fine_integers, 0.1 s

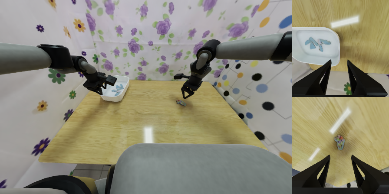R 436 -192 89, 1 0 -100, 72 -70 1, 60. L 428 315 121, 15 -2 -99, -98 16 -15, 45. Base. Camera 71 64 436, 70 0 -71, 1 -100 1
43618,-19153,8889,28897,12171,105,5998,42793,31493,12125,-19733,23118,-1752,4460,0,0,0

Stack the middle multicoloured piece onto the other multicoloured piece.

43475,-19277,9129,28919,12174,29,6014,42806,31504,12118,-19736,23107,-1749,4580,-3,0,1
